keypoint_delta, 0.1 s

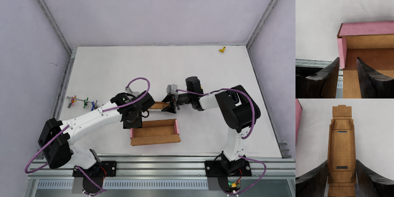R 46 906 475, -96 29 0, -1 -2 100, 45. L -98 833 337, -5 95 32, 100 4 3, 29. Camera 946, -3 87 50, 100 4 0

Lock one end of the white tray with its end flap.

R502518496501502510502506488 L500500500505500500496500500
